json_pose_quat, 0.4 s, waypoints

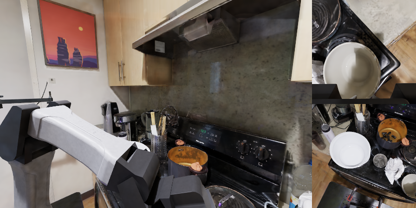R 215 -308 145, 43 -17 -89, -73 -65 -23, 29. Camera 29 -444 530, 72 68 -14, 68 -73 -1
{"arm": {"position": [0.215, -0.308, 0.145], "rotation": [0.015, -0.876, 0.420, -0.239], "gripper": 0.029}}

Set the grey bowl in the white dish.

{"arm": {"position": [0.209, -0.330, 0.137], "rotation": [0.004, -0.867, 0.440, -0.232], "gripper": 0.028}}
